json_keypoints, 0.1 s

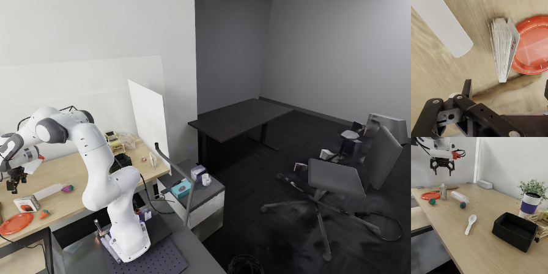R 547 395 174, 9 23 -97, -91 42 1, 88. Camera -762 91 958, 68 -56 -48, -64 -77 0
{"arm": {"points": [535.4, 367.0, 289.7, 595.4, 372.7, 172.8, 497.7, 417.6, 174.3]}}

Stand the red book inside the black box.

{"arm": {"points": [540.5, 370.0, 290.8, 601.7, 377.0, 174.6, 503.1, 419.9, 175.0]}}
